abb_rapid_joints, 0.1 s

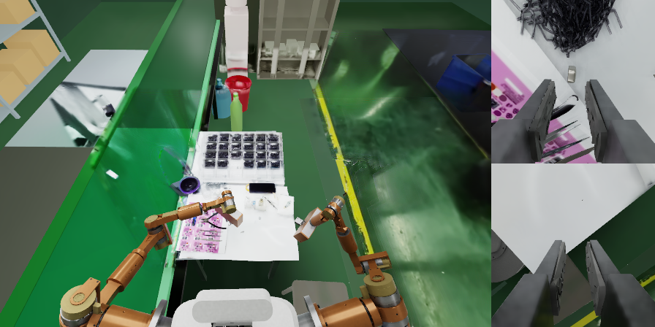R joints 126 -70 -92 -114 51 124 -5, 390 -305 123, 17 20 -96, 76 -65 0, 12. L joints 23 96 -28 -67 -59 95 -36, 482 46 45, 0 1 -100, -64 -76 -1, 18. Camera -77 -18 1234, 63 -2 -78, -3 -100 1
T_ROB_R: MoveAbsJ [126.2,-70.4,-91.7,-114.1,51.0,124.1,-4.7], vmax, fine, tool0;
T_ROB_R: g_MoveTo 12.1;
T_ROB_L: MoveAbsJ [22.6,96.3,-28.2,-67.4,-58.9,95.0,-36.0], vmax, fine, tool0;
T_ROB_L: g_MoveTo 17.8;

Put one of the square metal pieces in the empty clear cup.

T_ROB_R: g_MoveTo 10.6;
T_ROB_L: MoveAbsJ [23.3,96.4,-27.3,-66.6,-58.5,93.6,-33.6], vmax, fine, tool0;
T_ROB_L: g_MoveTo 18.0;
